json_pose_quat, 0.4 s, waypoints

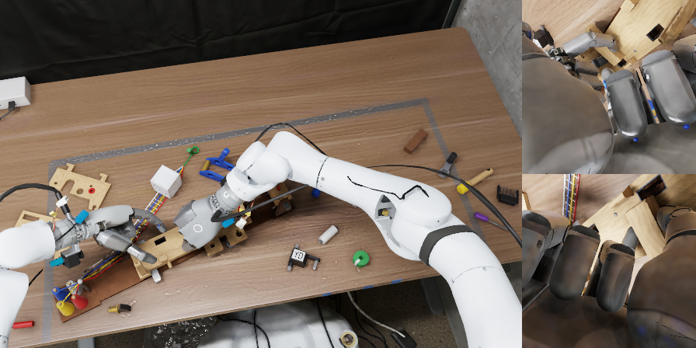R 483 149 44, 45 19 -87, 32 -95 -4, 23, tips -61 -147 231, -58 -178 232, -30 -145 134, -9 -147 130, 10 -154 122. L 431 239 135, -53 -53 -66, 84 -20 -51, 80, tips -71 123 225, -74 220 225, -30 153 127, -9 155 123, 10 161 115. Camera 47 80 1131, 46 -9 -88, -19 -98 0
{"right": {"position": [0.483, 0.149, 0.044], "rotation": [0.058, -0.956, -0.151, -0.246], "gripper": 0.023, "thumb": [-0.061, -0.147, 0.231], "index": [-0.058, -0.178, 0.232], "middle": [-0.030, -0.145, 0.134], "ring": [-0.009, -0.147, 0.130], "little": [0.010, -0.154, 0.122]}, "left": {"position": [0.431, 0.239, 0.135], "rotation": [0.007, 0.658, 0.631, -0.410], "gripper": 0.080, "thumb": [-0.071, 0.123, 0.225], "index": [-0.074, 0.220, 0.225], "middle": [-0.030, 0.153, 0.127], "ring": [-0.009, 0.155, 0.123], "little": [0.010, 0.161, 0.115]}}

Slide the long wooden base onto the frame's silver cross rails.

{"right": {"position": [0.484, 0.149, 0.045], "rotation": [0.059, -0.957, -0.149, -0.243], "gripper": 0.029, "thumb": [-0.062, -0.145, 0.232], "index": [-0.058, -0.179, 0.232]}, "left": {"index": [-0.074, 0.221, 0.225]}}
